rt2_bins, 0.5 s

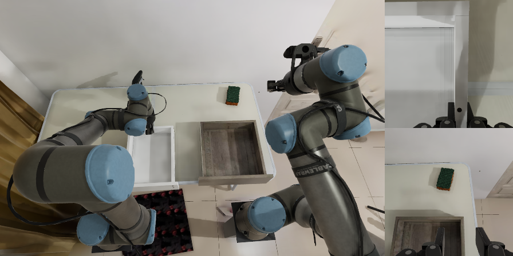R 373 -358 440, 51 1 -86, -2 -100 -3, 39. L 451 140 60, 1 0 -100, 100 0 1, 12. Camera -84 -40 1028, 48 -2 -88, -6 -100 -1

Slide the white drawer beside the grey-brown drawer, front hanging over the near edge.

0 128 128 128 128 128 128 142 133 128 128 127 128 125 255
